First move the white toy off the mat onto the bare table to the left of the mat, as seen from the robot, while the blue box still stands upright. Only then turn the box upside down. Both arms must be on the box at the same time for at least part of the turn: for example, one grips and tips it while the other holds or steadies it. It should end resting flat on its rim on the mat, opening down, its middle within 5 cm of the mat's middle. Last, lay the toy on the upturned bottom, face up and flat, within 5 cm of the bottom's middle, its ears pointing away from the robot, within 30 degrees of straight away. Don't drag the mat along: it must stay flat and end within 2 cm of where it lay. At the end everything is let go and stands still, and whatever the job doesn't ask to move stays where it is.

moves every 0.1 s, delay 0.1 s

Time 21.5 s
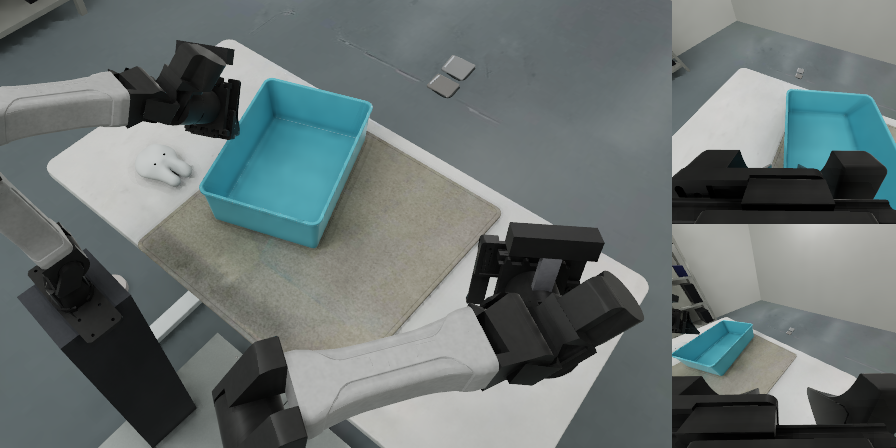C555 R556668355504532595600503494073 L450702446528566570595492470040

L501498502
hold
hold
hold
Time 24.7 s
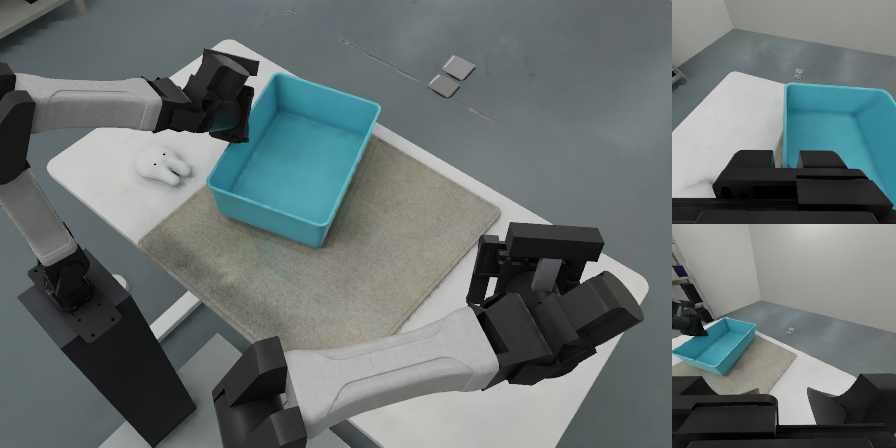C555 R556668355504532595600503494073 L457707451524565572594503466005

L498447497505500515496
L498444498506500514496
L500442498508501514496
L501441498509502514496
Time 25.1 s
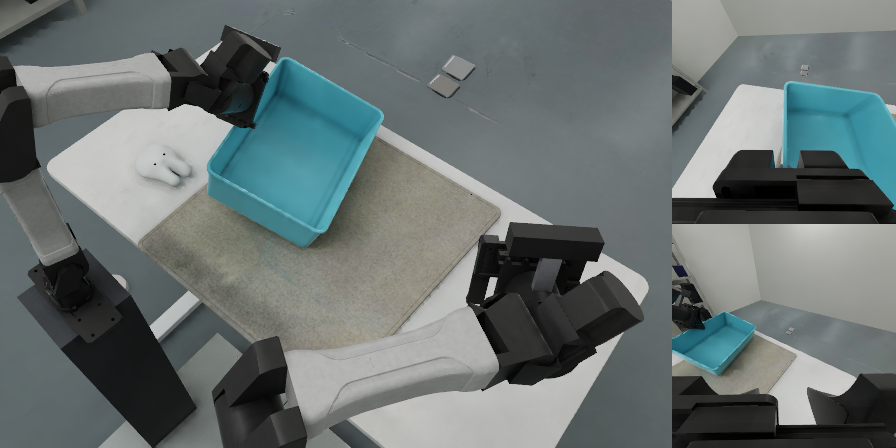C555 R556668355504532595600503494073 L459694450516566573591519463005

R497501505500499500500 L502442497511504515496
R494503510501497500500 L505442498512506515496
R487506520502495500500 L507445498514509516496
R480508530503493500500 L508449499515510516496
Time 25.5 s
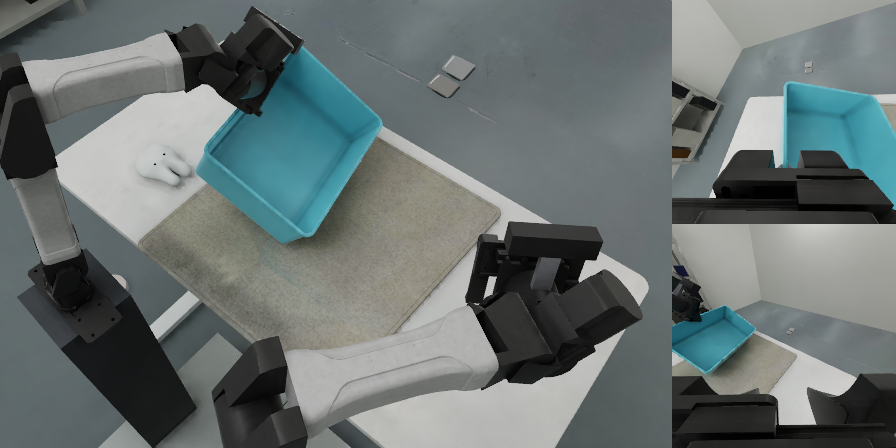C555 R554669357502532595600503496073 L463683449510564576581539456005

R476508537504492499500 L507454499516512516496
R477504538506493498500 L507458499517513515496
R480502537506494497500 L508459500518514514496
R483501537507494497500 L510459502519515512496
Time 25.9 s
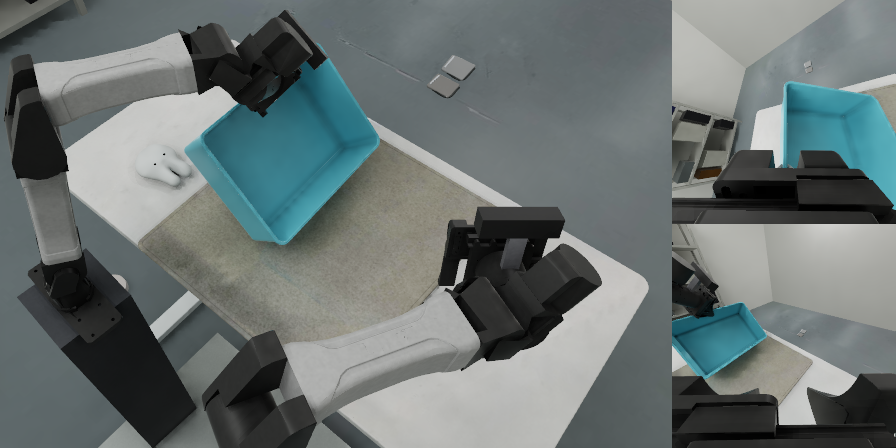C555 R545674368491529595600506507073 L466677446510559580562559449005

R483500538507494497500 L513461503521516510496
R483502539507494497500 L513463503521516508496
R482505539506494498460 L512462501522517507496
R483508540506494500460 L513462499521518506496
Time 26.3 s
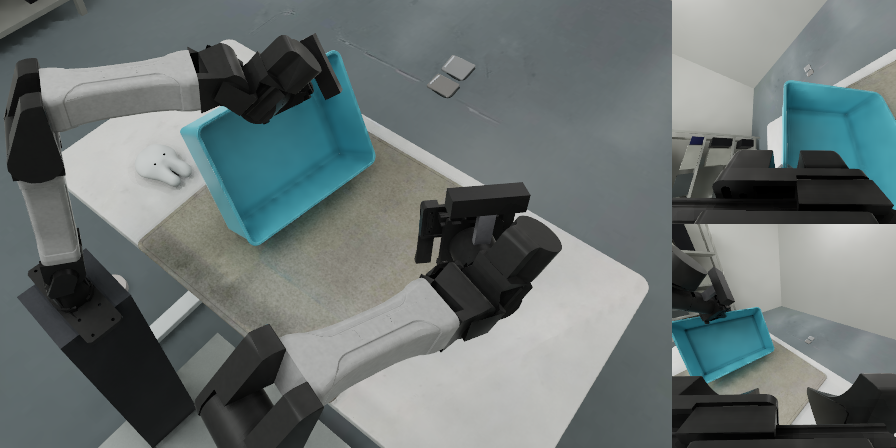C555 R537675380483524596599503516060 L470675446516549586541576449005

R483511540505494501460 L514464498522519505496
R483514540505494501462 L515465497522519505496
R482514540505494501484 L516466497523519504496
R482513540505494501500 L518467496523519504496
